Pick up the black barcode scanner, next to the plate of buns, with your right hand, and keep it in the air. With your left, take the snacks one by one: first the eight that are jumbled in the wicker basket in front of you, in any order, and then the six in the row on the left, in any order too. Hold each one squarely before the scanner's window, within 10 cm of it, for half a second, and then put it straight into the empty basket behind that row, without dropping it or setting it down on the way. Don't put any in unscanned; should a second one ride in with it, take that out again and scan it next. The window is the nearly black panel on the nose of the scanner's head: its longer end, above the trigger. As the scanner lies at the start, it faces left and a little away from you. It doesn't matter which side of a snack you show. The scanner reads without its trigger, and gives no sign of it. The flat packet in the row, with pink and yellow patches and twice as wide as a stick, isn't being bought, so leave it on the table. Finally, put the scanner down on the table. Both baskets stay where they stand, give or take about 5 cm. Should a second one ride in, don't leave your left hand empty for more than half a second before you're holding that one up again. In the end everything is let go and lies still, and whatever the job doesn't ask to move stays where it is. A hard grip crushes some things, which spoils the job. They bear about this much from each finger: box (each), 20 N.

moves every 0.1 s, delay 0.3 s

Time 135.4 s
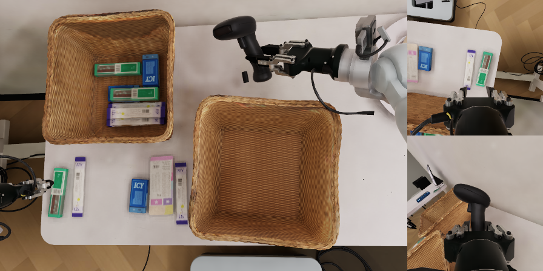C580 R506682320413540530549553569035e590615217 L383700251503598518401505489048e376566170

L496520495499504502500
L499507503
L500503500
hold
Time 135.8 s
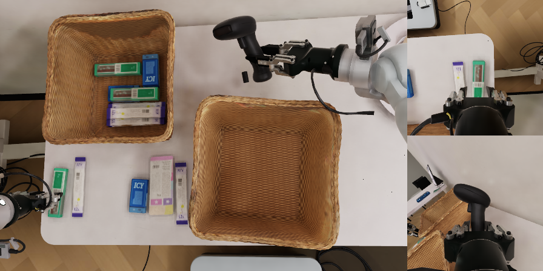C580 R506682320413540530549553569035e590615217 L379717246501598518400500505048e379570178

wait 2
L499502501
L497505499
L498504498
L498505498
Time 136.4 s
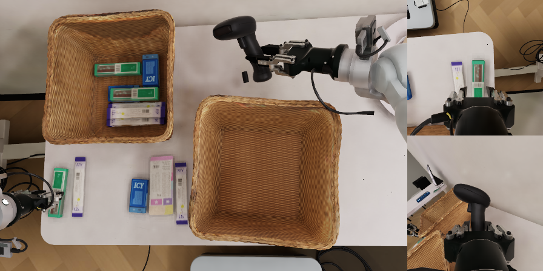C580 R506682320413540530549553569035e590615217 L379718247501598519400500506048e379571179

L498506498
L499505498
L500504498
L500505499
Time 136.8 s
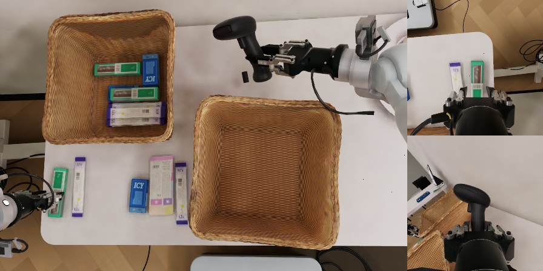C580 R506682320413540530549553569035e590615217 L379720246501598519400500506048e380572179

L499505498
L500505499
L501506500
L501505500
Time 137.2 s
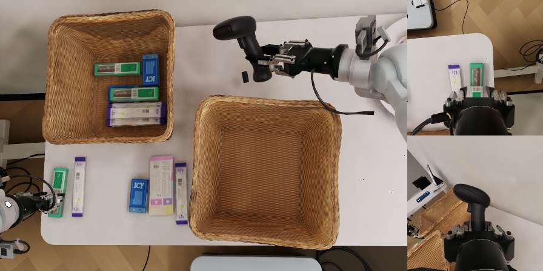C580 R506682320413540530549553569035e590615217 L378722245501598519400500507048e380573180

L500505499
L500506500
L500505500499500499495
L500502500499500499495
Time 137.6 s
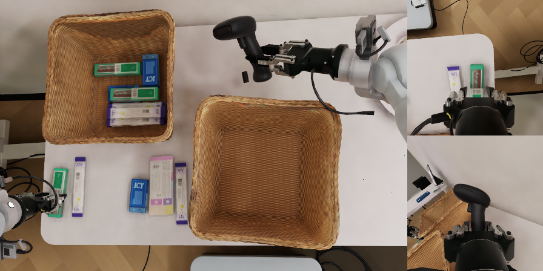C580 R506682320413540530549553569035e590615217 L378724245501598519400500507048e380574181

L499500501500500500493
L500500500500500500493
L500500500500500500493
L500500500500500500493
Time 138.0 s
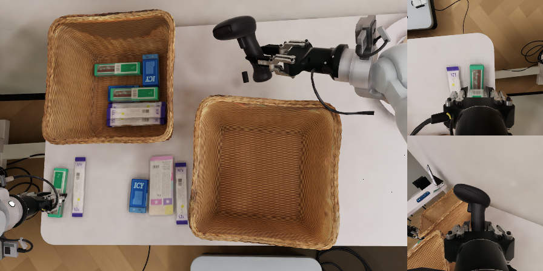C580 R506682320413540530549553569035e590615217 L378725245502598518400501507045e381575182

L500500500500500500493
L500500500500500500493
L500500500500500500494
L500500500500500500495
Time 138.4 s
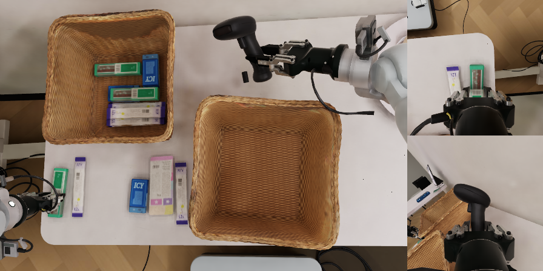C580 R506682320413540530549553569035e590615217 L378725245502598518400501507035e381575182

L500495500500500500495
L500489500500500500506
L501473502
L503459503
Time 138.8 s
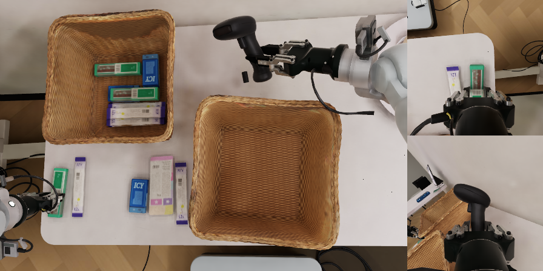C580 R506682320413540530549553569035e590615217 L378725245502598518400501507033e380575182

L508445509502501499500
L512438512503502498500
L514435514506503497500
L516435515508505496500
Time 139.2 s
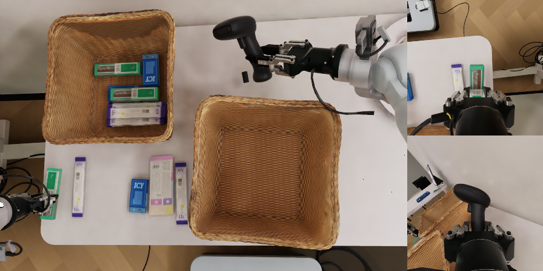C580 R506682320413540530549553569035e590615217 L379713245502599517400500507033e378569174

L522438517509506494500e501473473
L526439521510507493500e507465485
L528446523510508494500
L535454527510509493500
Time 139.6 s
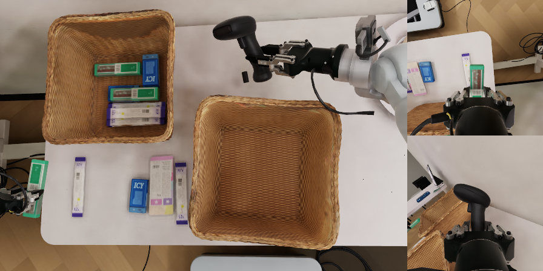C580 R506682320413540530549553569035e590615217 L385688249508597524401505513033e374562158

L543463532510510493500e507485507
L547468537512510493500e509486515
L550479535511510492500
L551486534511510491500
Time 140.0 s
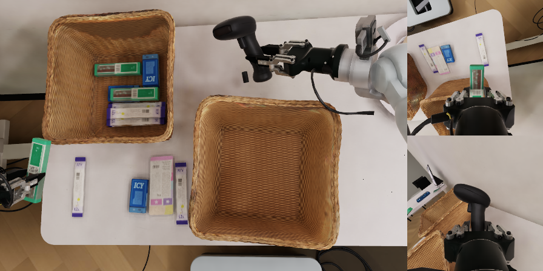C580 R506682320413540530549553569035e590615217 L399667260521591536404512526033e376553155

L551489536511511492500
L552492537511511492500
L552495538511510492500
L551499537510510492500
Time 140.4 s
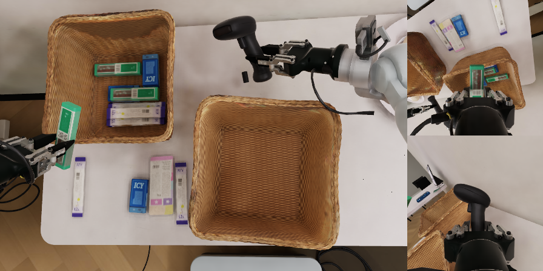C580 R506682320413540530549553569035e590615217 L420657275538580547411517543033e379551163

L552500537510510492500
L551500537510510493500
L551501537509509493500e519521540
L551500539509508493500e520525539
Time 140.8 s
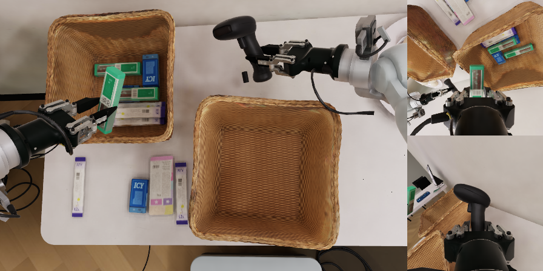C580 R506682320413540530549553569035e590615217 L440654289552568551420519557033e383553176

L550500538508507494500
L550501538508507495500
L543503534507505495500
L536506529505504496500
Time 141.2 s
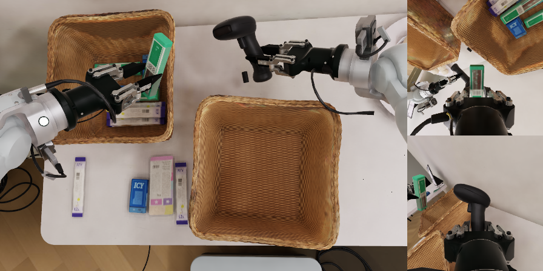C580 R506682320413540530549553569035e590615217 L464653306567552552432517571033e393562195

L521506519502502498500
L512504512501501499500
L503502506
L501501502
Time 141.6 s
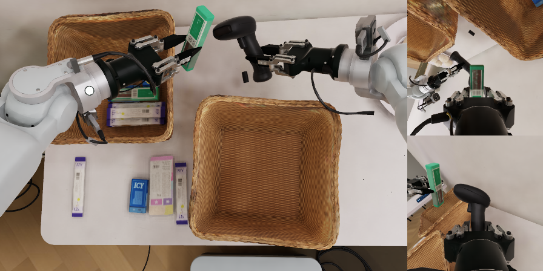C580 R506682320413540530549553569035e590615217 L482654318574544551439515577033e404570208

L500499500
hold
hold
hold
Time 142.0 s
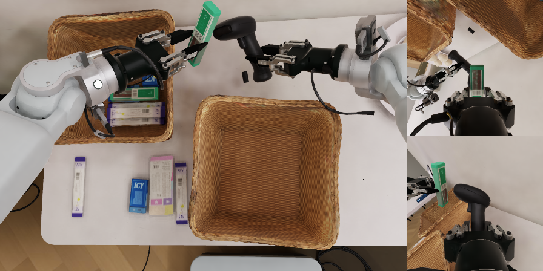C580 R506682320413540530549553569035e590615217 L484655320575543550439515578033e406572210

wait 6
L493499498500501502500
L487500495500502504500
L471506488500505509500
L459513482499509514500
L448519481498511519500
L445522482498512522500
L446524483498513523500
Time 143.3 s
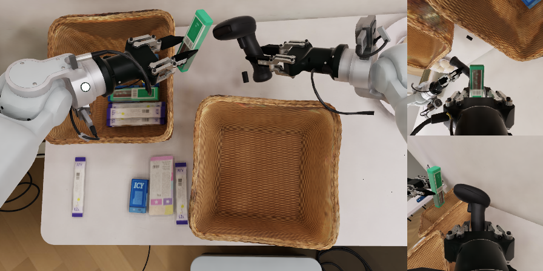C580 R506682320413540530549553569035e590615217 L477656315574550545443510582033e405569208

L450525484498515524500e508495504
L453529485498515524500e511498507
L456532486498514523500
L461542485497515524500
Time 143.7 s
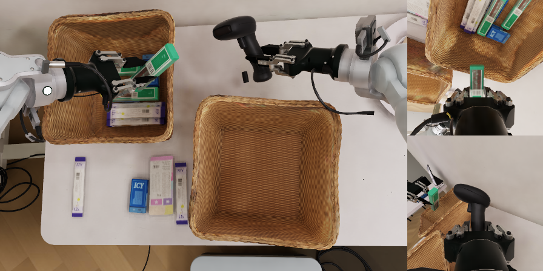C580 R506682320413540530549553569035e590615217 L455667306561573530460497592033e406564208

L465549487497514523500
L474557489498512519500
L479561491498510516500
L486557492498506511500
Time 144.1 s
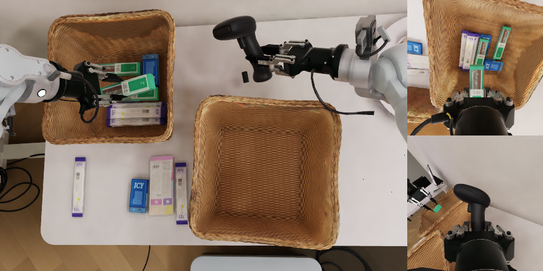C580 R506682320413540530549553569035e590615217 L438682300538591516484489598033e412565212

L492550495499503506500
L494537497
L497528498
L498516501
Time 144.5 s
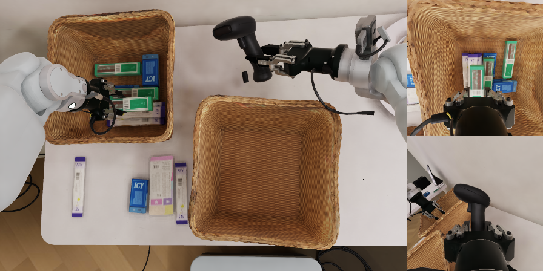C580 R506682320413540530549553569035e590615217 L432702297522597511497489599033e420574218

L500510501
L501504501500500500514
L501503500500500500512
L501502500500500500508
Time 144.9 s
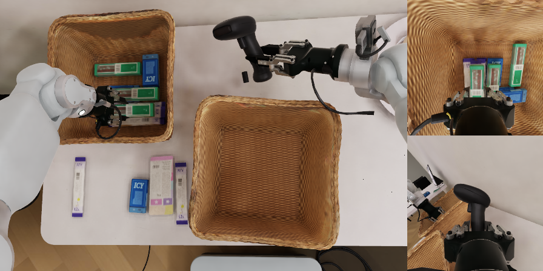C580 R506682320413540530549553569035e590615217 L430714297520597510498490599033e422583220

L501502499
L501502500
L501502500
hold
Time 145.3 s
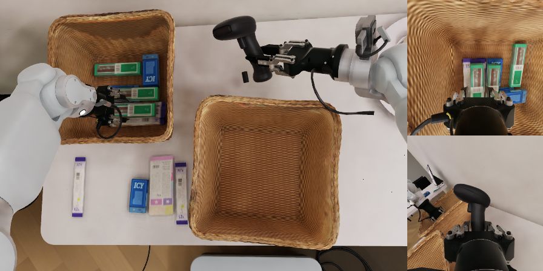C580 R506682320413540530549553569035e590615217 L430715297520597511498490599044e422583220

hold
hold
hold
L500493500
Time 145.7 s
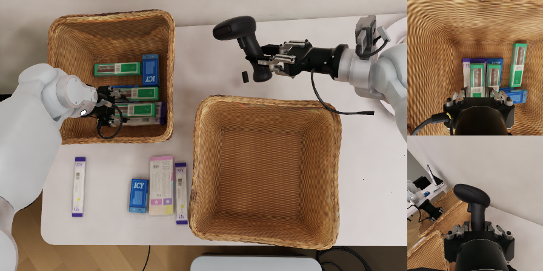C580 R506682320413540530549553569035e590615217 L430715297520597511498490599044e423584220

L500486499
L497467498500499500500
L493453496500498500500
L492441494500493500500
L491438490499488500500
L489439483499483499500
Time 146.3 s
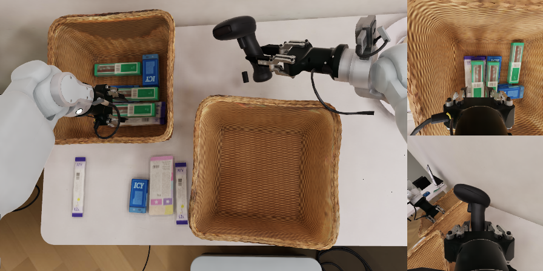C580 R506682320413540530549553569035e590615217 L431707296520597510497490599044e420576218

L486441479499479499500
L479453470498476498500
L475462465499475498500e465468455
L469481456498474499500e462480453
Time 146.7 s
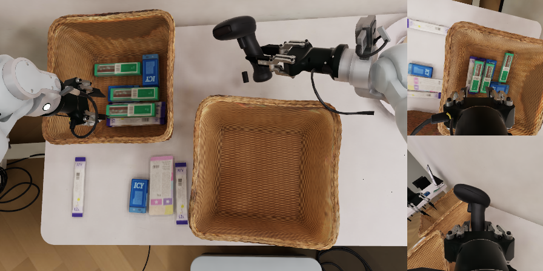C580 R506682320413540530549553569035e590615217 L426683292518598513476491597044e413556209

L472492454498474498500
L472509454498474498500
L472520458498473498500
L477534461497473498500
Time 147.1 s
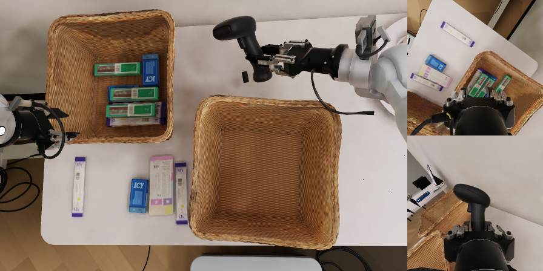C580 R506682320413540530549553569035e590615217 L414670278513598518441493581044e400544192

L480541466498473498500e486514490
L483550468498474498500e492517501
L481556469497475499500
L485559473496477499500
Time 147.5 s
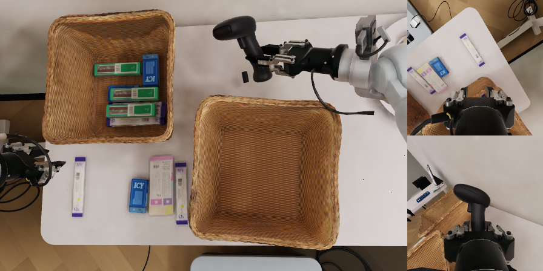C580 R506682320413540530549553569035e590615217 L402679264508598521414496550044e389548181

L488559479497479499500
L491551487499484499500
L492545489498487499500
L496529495499492500500
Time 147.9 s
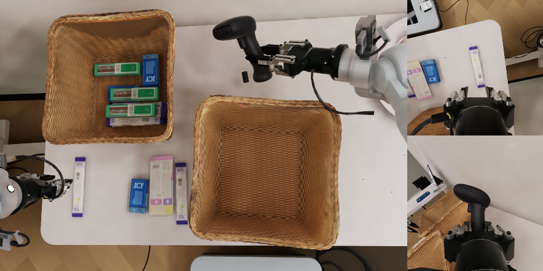C580 R506682320413540530549553569035e590615217 L395702254502598520401499516044e385557183

L498517499500497501500
L500507501
L499502500
hold
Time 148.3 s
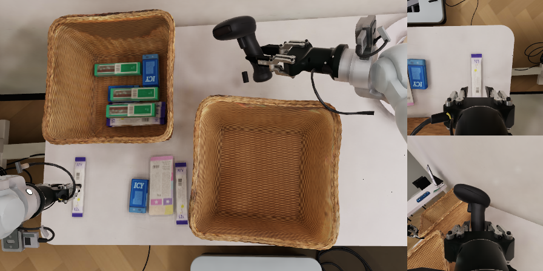C580 R506682320413540530549553569035e590615217 L392717251500598518400500500044e386567188

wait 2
L499503500
L499506500
L500505499
L501505498
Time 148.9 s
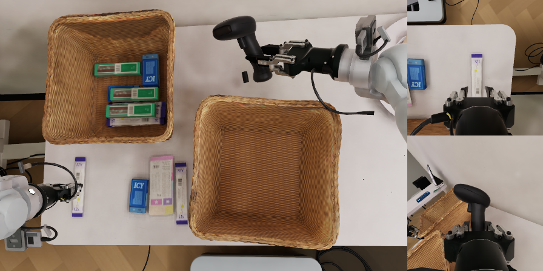C580 R506682320413540530549553569035e590615217 L392718251500598519400500499044e386568189

L501506499
L501506498
L501506499
L501507499
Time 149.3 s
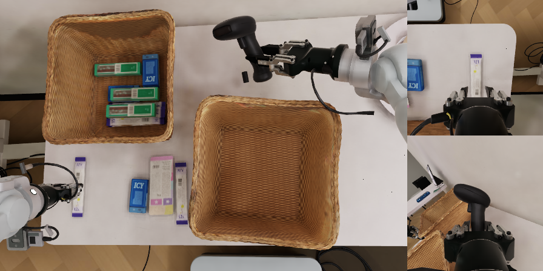C580 R506682320413540530549553569035e590615217 L392720251499598519400500499044e386569189

L501505499
L501505499
L502506500
L501506499
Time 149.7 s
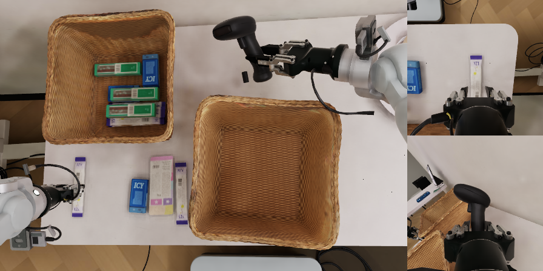C580 R506682320413540530549553569035e590615217 L392722251499598519400500499044e387571190

L501506499
L501506500
L501504499499500499495
L501502500500500499495
